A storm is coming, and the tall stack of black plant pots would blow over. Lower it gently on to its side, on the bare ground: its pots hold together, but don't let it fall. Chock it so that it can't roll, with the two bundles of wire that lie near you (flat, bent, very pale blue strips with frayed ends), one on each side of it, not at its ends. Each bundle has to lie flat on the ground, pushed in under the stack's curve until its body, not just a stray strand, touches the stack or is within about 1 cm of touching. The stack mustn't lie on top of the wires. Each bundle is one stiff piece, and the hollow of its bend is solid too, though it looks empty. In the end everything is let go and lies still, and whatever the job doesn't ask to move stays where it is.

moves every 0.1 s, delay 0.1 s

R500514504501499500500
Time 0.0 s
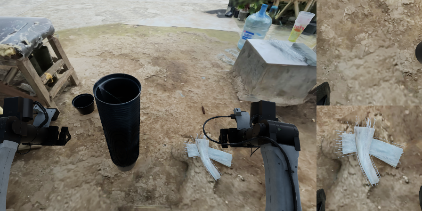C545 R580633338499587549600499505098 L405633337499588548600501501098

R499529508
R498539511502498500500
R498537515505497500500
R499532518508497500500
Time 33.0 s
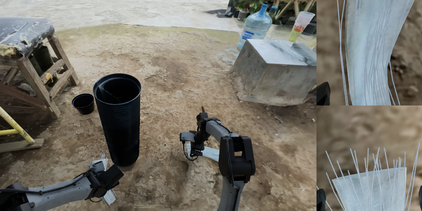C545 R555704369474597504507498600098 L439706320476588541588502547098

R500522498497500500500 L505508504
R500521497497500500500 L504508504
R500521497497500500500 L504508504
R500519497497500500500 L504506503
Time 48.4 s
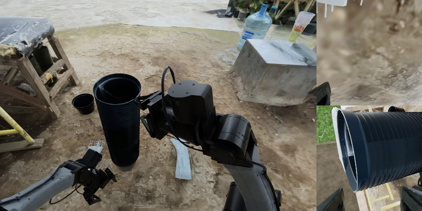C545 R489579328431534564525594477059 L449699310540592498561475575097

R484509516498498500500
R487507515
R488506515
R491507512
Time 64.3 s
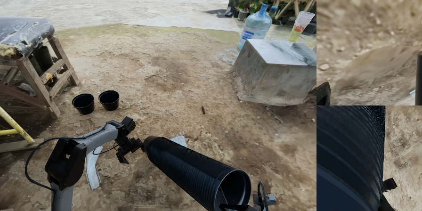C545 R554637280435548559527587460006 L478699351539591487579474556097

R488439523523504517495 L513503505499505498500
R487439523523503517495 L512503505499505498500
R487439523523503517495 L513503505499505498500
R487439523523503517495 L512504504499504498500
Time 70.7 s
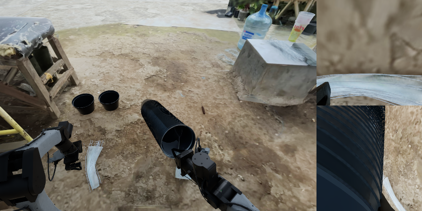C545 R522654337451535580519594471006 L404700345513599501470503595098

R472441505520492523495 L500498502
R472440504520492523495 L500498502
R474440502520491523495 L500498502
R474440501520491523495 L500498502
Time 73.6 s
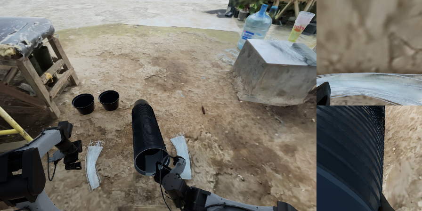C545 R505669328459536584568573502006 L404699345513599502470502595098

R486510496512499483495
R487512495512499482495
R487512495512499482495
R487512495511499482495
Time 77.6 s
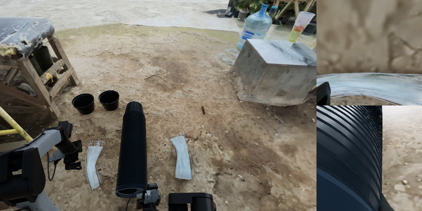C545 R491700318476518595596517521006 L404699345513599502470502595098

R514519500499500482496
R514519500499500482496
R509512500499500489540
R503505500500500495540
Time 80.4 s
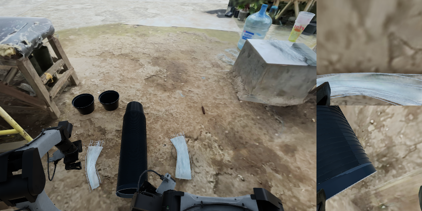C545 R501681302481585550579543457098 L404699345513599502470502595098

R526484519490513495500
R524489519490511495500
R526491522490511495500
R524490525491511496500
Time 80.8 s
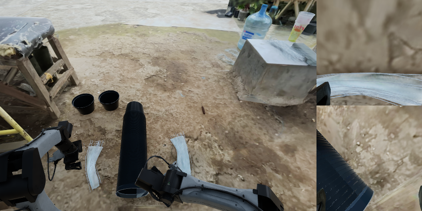C545 R508680311493591540571533437098 L404699345513599502470502595098

R525491528492510497500
R524493527491508498500
R526494528491508498500
R526496528491508499500
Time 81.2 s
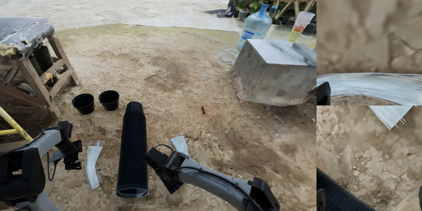C545 R516682322501596529559523423098 L404699345513599502470502595098

R525497527492508500500
R526498527491508501500
R517494518495504500500
R517495518495504501500
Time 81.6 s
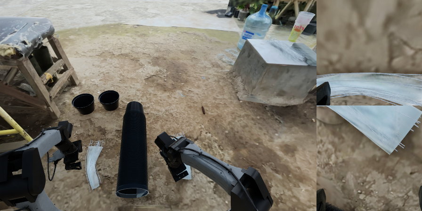C545 R525685333503598518547514413098 L404699345513599502470502595098

R520497519494505502500
R526500526493508504500
R521497519495505502500
R519497517496504503500
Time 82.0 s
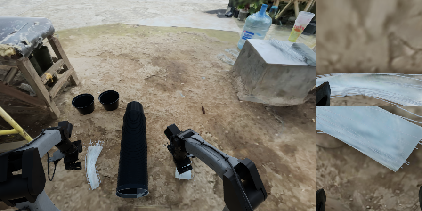C545 R532689341502600509537508407098 L404699345513599502470502595098

R519498518497505505500
R525501524496508506500
R521499520497506503500
R518498520499506504500
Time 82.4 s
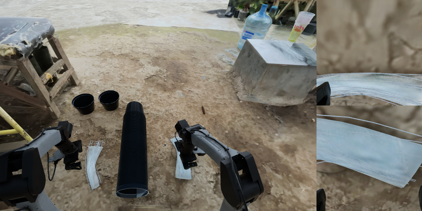C545 R541694346497600502526503403098 L404699345513599502470502595098

R519498520500506504500
R522500521499508505500
R522499520500507503500
R517497516501505502500
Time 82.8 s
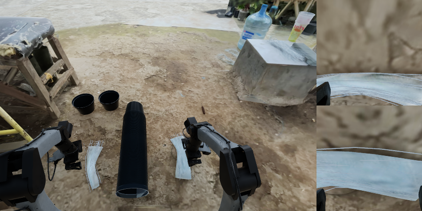C545 R548698352492600498515499401098 L404699345513599502470502595098

R513494513502503501500
R512493513502503501500
R512493512502502500500
R511492511502502500500
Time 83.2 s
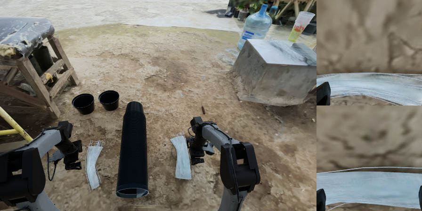C545 R553701355488599497508498400098 L404699345513599502470502595098

R508491510
R507491510502500499500
R507491509502501499500
R508491508
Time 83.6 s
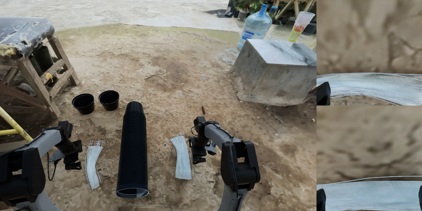C545 R555702357487599498504498400098 L404699345513599502470502595098

R507490508
R505490507
R502489506502499498500
R501488505502499498500
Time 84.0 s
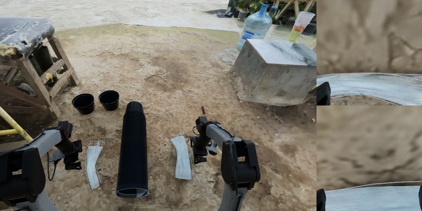C545 R557703358486599498502498400098 L404699345513599502470502595098

R501488504502499498500
R502488504502499498500
R501488504501499498500
R502489503501499498500
R502492500
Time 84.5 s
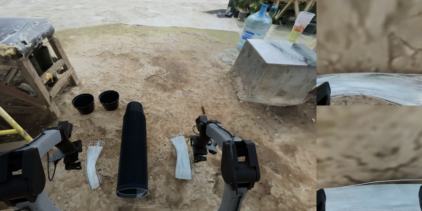C545 R557701359486599500502500400098 L404699345513599502470502595098

R502496496
R501497496
R501497498
R500497500
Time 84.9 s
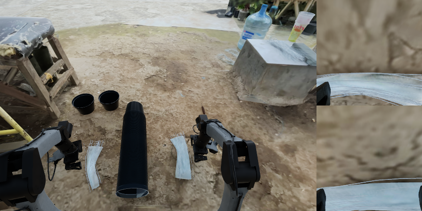C545 R557701359487599498502499400098 L404699345513599502470502595098

R500497501
R499497502
R500497502
R500497502
R500497502
R500498502
hold
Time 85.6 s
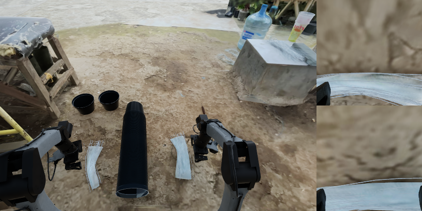C545 R558700359487599499503499400098 L404699345513599502470502595098

hold
hold
R498510501 L501509497
R497517501 L502517494
R496523501 L502522493
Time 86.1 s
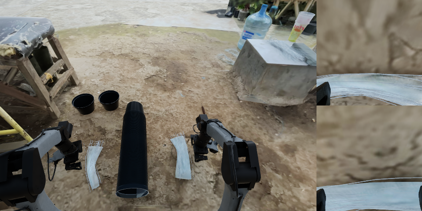C545 R558700359487599500503500400098 L404700345513599502470502595098

R497526498 L501518497
R497527497 L500514503
R497526497 L499513504
R497527496497500500500 L499514503
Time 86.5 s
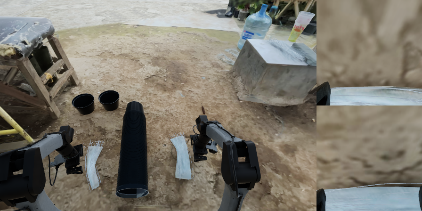C545 R557702360487599502503503400098 L404705342513599502470502595098

R497527494496500499500 L499515502
R497527494496500499500 L500515501
R497526494496500499500 L500516500
R498526493496500500500 L500517499
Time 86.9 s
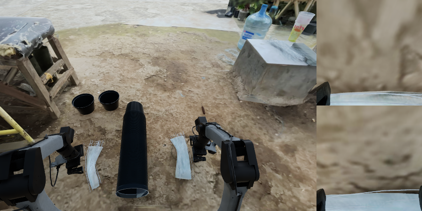C545 R557705361487599503503503400098 L404707343513599504470500595098

R499523493496500500500 L500514499
R499520493496500500500 L500511499
R499518493496500500500 L501509499
R499518492495500500500 L501509498
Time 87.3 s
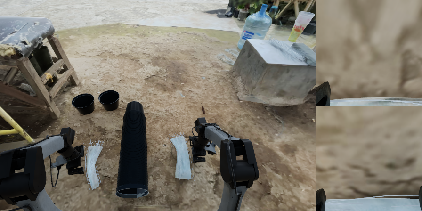C545 R557707361487599503503504400098 L404709344513599504470500595098

R499518492495500500500 L501509498
R499518492495500500500 L500509497
R499515492496500500500 L500507497
R499509495 L500504498
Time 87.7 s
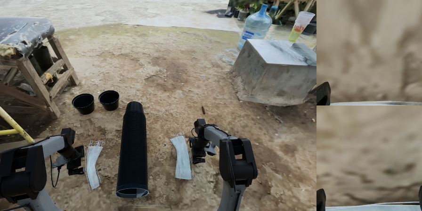C545 R557710360488599501503501400098 L404710343513599503470501595098

R499502499 L501503499
R499502499 L501503499
R494500499 L504500504
R490498498 L507497509499502499500
R483498498 L513497509
R477498498 L518498507499503500500
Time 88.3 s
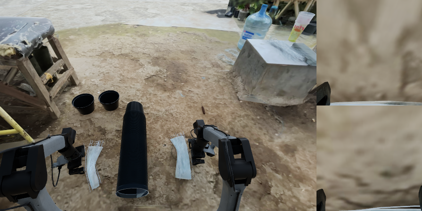C545 R556711359488599500504500400098 L405710345513599503471501596098

R476498498499500500500 L520498503
R476498498499500500500 L520498503499502500500
R471498498499498502500 L522498503
R466498498499498504500 L524497503500502498500
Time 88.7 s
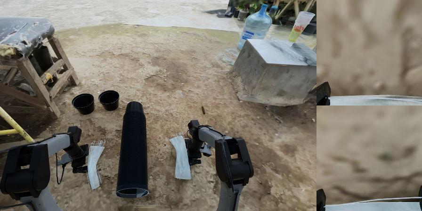C545 R551711358492600500505500400098 L409710346511599502474501597098

R464498498499498504500 L525498503500502497500
R465497499499499504500 L525497504500502497500
R465498499499499505500 L526497504500502497500
R465498499499499505500 L527497505500502497500
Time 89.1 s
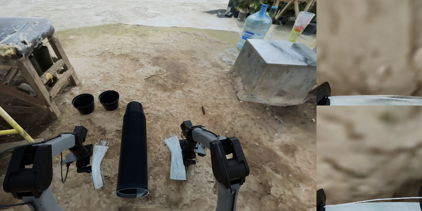C545 R544711358493600500509500400098 L415710346511599501476501597098

R465498499499499505500 L528497506500502497500
R463497500499498505500 L527497506500502497500
R463497499499498505500 L527497506500502496500
R463498499499498505500 L527497506500502496500
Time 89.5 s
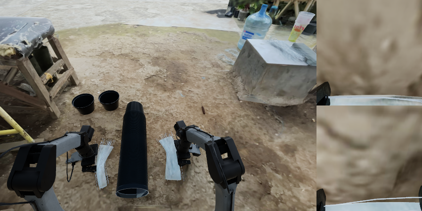C545 R536711357493600500511501401098 L421710347510599501479501598098

R464498498498499505500 L527497506500501496500
R464498498498499505500 L528497506501502496500
R463498498498499506500 L529498505500502496500
R463497497498499506500 L529498506501502496500
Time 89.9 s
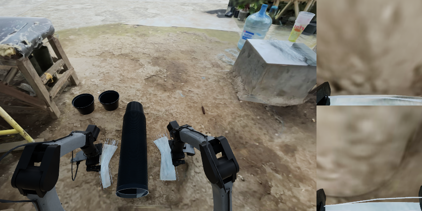C545 R529711357494600500514501401098 L427710347510599500482502598098

R462497497498498506500 L529498507501502496500
R462498497498498505500 L529498506501502496500
R462497497498498505500 L529497507500502496500
R462498497498498505500 L529498507500502496500
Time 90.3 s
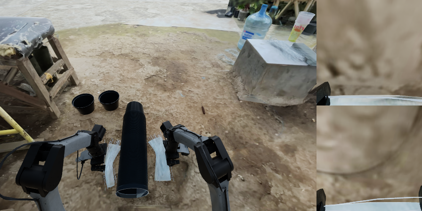C545 R521711357493600500517501401098 L432710348510600500484501599098

R463498496498499505500 L529498506500502496500
R464497496498499505500 L529498505500501496500
R465497496498499505500 L529498505500501496500
R467498496498499505500 L528498505500502495500
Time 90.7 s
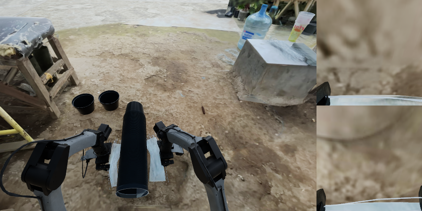C545 R514711356493600500519501402098 L438710349509600500487501599098

R471498496498499505500 L526498504500502495500
R476498497498499505500 L521498504500501496500
R475498497499498506500 L521498504500501496500
R473498497499498506500 L523498505501502495500
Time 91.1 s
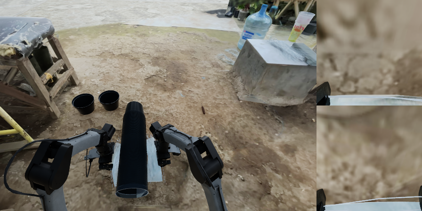C545 R510711356495600499518500402098 L441710350509600499487502599098

R471498498499497507500 L525498505501503495500
R469498498499497507500 L527498506501503494500
R468498497499496507500 L528498506501504494500
R469498497500496508500 L527498506502504493500
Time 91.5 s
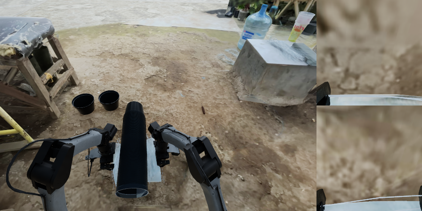C545 R509711355496600497518498402098 L443710350507600498486503599098

R470498497500496508500 L526498506502504493500
R471498498500496509500 L525498507502504492500
R471498498500496509500 L525498507502505492500
R471498498500496509500 L525498507502505492500
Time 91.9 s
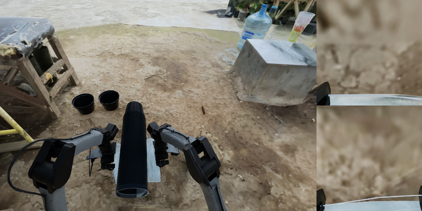C545 R509711355497600497517498401098 L443710350506600498485503599098

R472498498500496509500 L525498507503505492500
R472498498500495509500 L525498507503505492500
R472498498500495509500 L525498507503505492500
R472498498500495509500 L524498506502505492500
R473498498500496509500 L524498506502505492500
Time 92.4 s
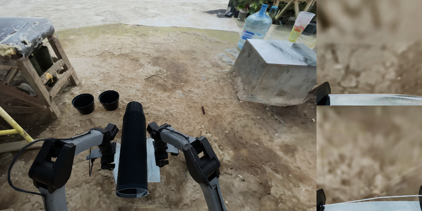C545 R509711355498600497517498401098 L443710350506600498485503599098

R474498499500496509500 L524498506503505492500
R474498499500496509500 L524498507503505492500
R474498499500496509500 L524498506503505492500
R486498500500496509500 L513498505502505492500
R498497501500495509500 L501497505502505492500
R509490499500495509500 L491490502502505492500
R519483498500496509500 L483483499503505492500
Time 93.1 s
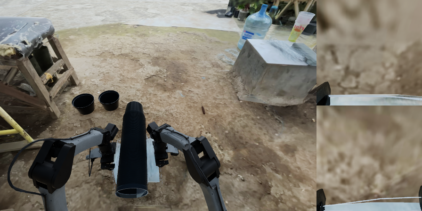C545 R509711355496600498518498402098 L443710350508600498487503599098

R527465495500497507500 L475465494503503494500
R533447490500499504500 L471447490503503497500
R538432490 L471436486502503498500
R541428486 L471433482501504499500
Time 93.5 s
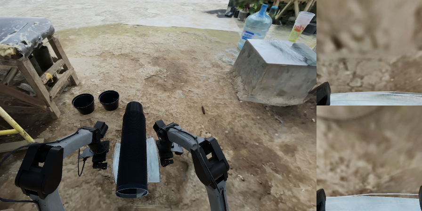C545 R513703354488599497522500402098 L435702348513599500487502599098

R537444484 L477447484499503499500
R530459486497500498500 L483460484498503499500
R521475489497500498500 L491477487498503499500
R515483492 L496485491499503499500
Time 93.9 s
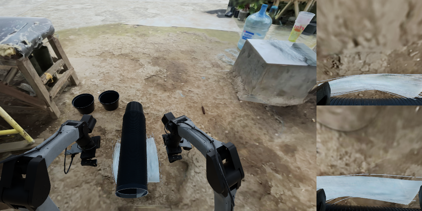C545 R521689352487599498523501403098 L428688345513599500488501599098

R513485495 L498487496
R512485497 L499487499
R511485499 L499487500
R511485499 L499487501
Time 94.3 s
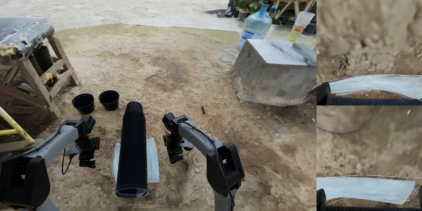C545 R522689350488599495524498403098 L428688343513599497490504599098

R509486500 L499488502
R506489500 L499492502
R503495500 L499498500
hold
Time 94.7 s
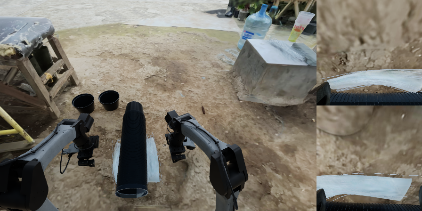C545 R524685350488599497522500402098 L427684343514599500491501600098

R501502501
R501502501
R501502501
R500502501
R500502501
R500502501
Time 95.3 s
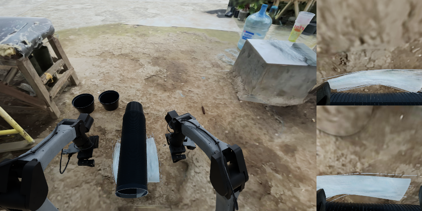C545 R524685350488599497522499402098 L427684343514599500491501600098

hold
hold
hold
hold
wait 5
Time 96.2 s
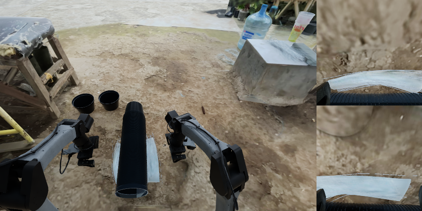C545 R524685350488599497522500402098 L427685343514599500491502600098

hold
hold
hold
hold
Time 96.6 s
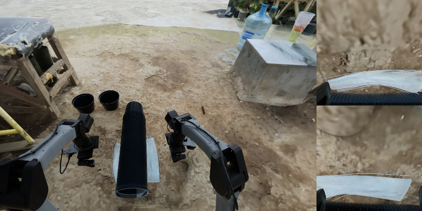C545 R524685350488599497522500402098 L427685343514599500491501600098

hold
hold
hold
hold
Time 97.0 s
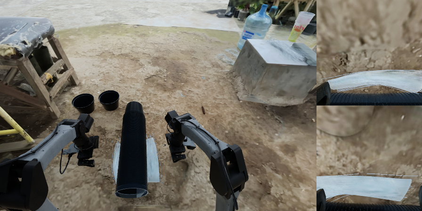C545 R524685350488599497522500402098 L427685343514599500491501600098

hold
hold
hold
hold
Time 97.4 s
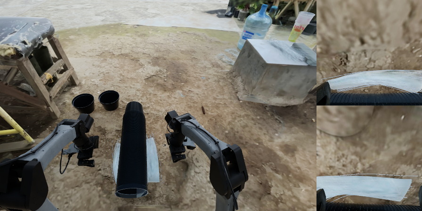C545 R524685350488599497522500402098 L427685343514599500491501600098

done
